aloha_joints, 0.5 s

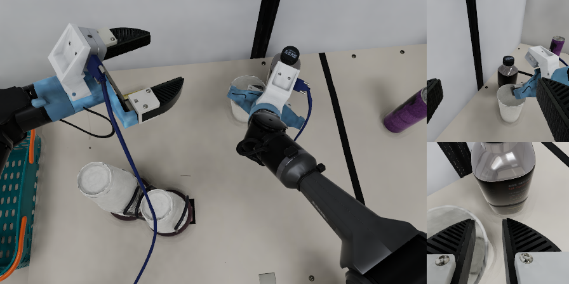R joints 25 107 -74 -54 40 94, 479 -196 99, 67 -25 -70, -48 -86 -15, 27. L joints -11 102 -90 -79 54 88, 455 19 305, 44 -87 -24, -89 -45 1, 95. Camera 166 -40 720, 32 -3 -95, -11 -99 -1
[-0.197, 1.780, -1.571, -1.375, 0.934, 1.544, 0.99, 0.440, 1.862, -1.292, -0.939, 0.694, 1.649, 0.28]

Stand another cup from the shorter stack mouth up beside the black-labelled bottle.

[-0.194, 1.784, -1.570, -1.385, 0.941, 1.168, 1.00, 0.452, 1.794, -1.362, -0.820, 0.791, 1.508, 0.30]
